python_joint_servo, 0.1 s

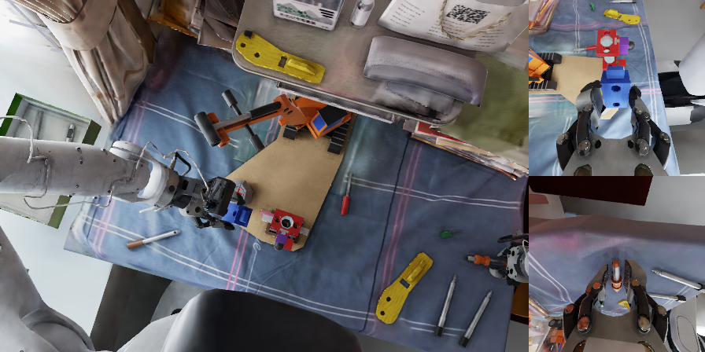R joints 15 -43 -85 -63 121 26 19, 353 -536 17, 0 0 -100, -99 -11 0, 26. L joints -18 -45 63 -107 38 -15 27, 286 94 167, -4 -84 -55, -100 5 0, 43. Camera 218 8 1192, 16 4 -99, 27 -96 0
right.servo_j([0.270, -0.748, -1.477, -1.106, 2.106, 0.451, 0.332])
right.gripper.move(0.026)
left.servo_j([-0.320, -0.784, 1.093, -1.869, 0.662, -0.260, 0.473])
left.gripper.move(0.043)

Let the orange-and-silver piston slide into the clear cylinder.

right.gripper.move(0.021)
left.gripper.move(0.000)
